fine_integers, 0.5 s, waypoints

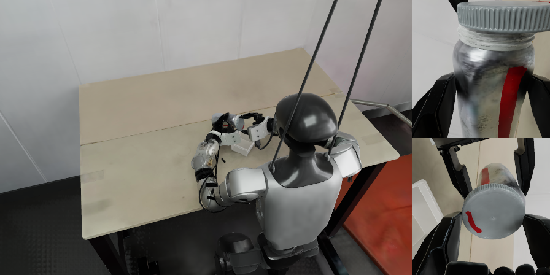R 338 26 134, 62 67 -40, 48 9 88, 49. L 382 63 117, 73 -68 -2, -27 -26 -93, 54. Camera -409 336 944, 65 -15 -74, -22 -97 0
33810,2560,13421,12143,21223,15519,4924,38196,6345,11663,-11675,16891,-19629,5423

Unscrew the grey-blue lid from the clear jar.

34378,2033,13942,12258,20836,15551,693,38057,6175,11763,-11607,16933,-19681,1287
